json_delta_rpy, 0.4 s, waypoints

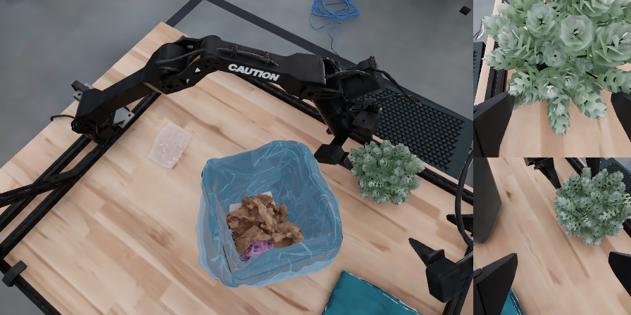R 153 -271 194, 31 60 -74, 89 -45 0, 79. L 283 -113 82, -3 -72 -70, -100 5 -1, 79. Camera -110 -60 710, 33 25 -91, 57 -82 -1

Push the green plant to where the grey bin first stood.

{"right": {"position": {"x": -0.1, "y": 0.0, "z": -0.1}, "rotation": {"roll": 0.0, "pitch": 0.1, "yaw": 0.0}, "grip": 1.00}, "left": {"position": {"x": -0.9, "y": -10.1, "z": 0.6}, "rotation": {"roll": -1.7, "pitch": 0.2, "yaw": -0.4}}}
